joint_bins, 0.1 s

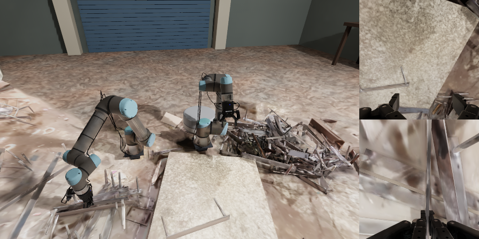R joints 55 -64 96 -113 -94 -124, 537 -545 131, -17 4 -98, -98 1 17, 7. L joints 71 -127 113 -104 -81 -15, 377 360 486, 48 0 -88, 2 100 1, 87. Camera 1375 -144 1206, -84 15 -53, 17 98 0

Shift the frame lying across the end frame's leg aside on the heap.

128 132 129 123 129 128 1 128 128 128 128 128 128 255
